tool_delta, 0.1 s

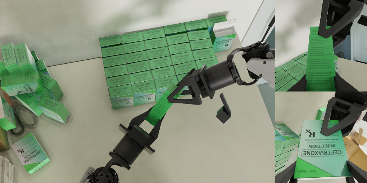R 90 768 322, -85 48 -20, -29 -75 -59, 64. L 50 798 287, 62 -8 78, 78 15 -60, 27. Camera 1002, 0 92 39, 100 0 0

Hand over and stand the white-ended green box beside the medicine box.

R500500500500500500497 L500500500500500500540
